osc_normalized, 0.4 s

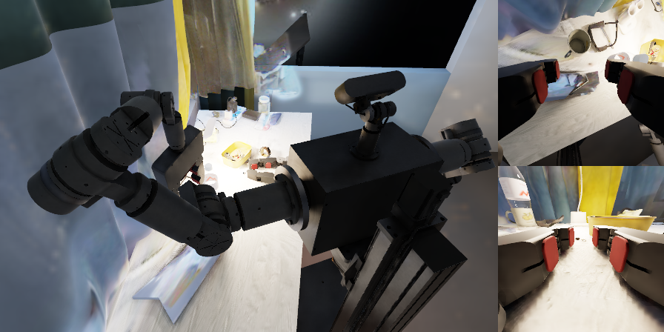R 576 93 20, 44 90 -5, 90 -44 -1, 51. L 324 421 221, 31 -2 -95, 60 -78 21, 106. Camera -431 449 981, 71 -25 -66, -33 -94 0

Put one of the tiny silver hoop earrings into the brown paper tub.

[0.008, 0.022, -0.016, -0.005, 0.006, -0.004, 0.08, 0.000, 0.000, 0.000, 0.000, 0.000, 0.000, -1.00]
